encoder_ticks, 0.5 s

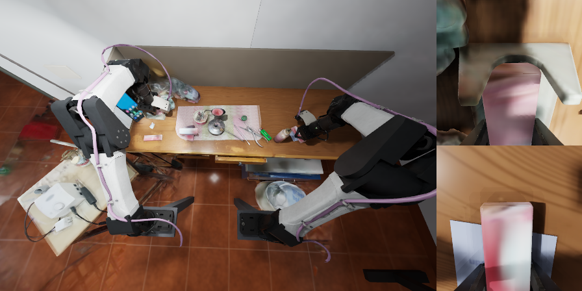R joints -31 130 94 -50 -6 -55, 388 -441 16, 12 5 -99, 41 -91 0, 27. L joints 6 149 131 -72 -8 99, 494 303 28, -1 14 -99, -100 5 2, 27. Camera 136 -45 579, 31 1 -95, 3 -100 0
1694,3526,3117,1482,1976,1420,27,2115,3739,3535,1231,1957,3171,27

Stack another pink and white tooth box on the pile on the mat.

1722,3513,3228,1347,1974,1395,23,2100,3591,3500,1199,1953,3145,22
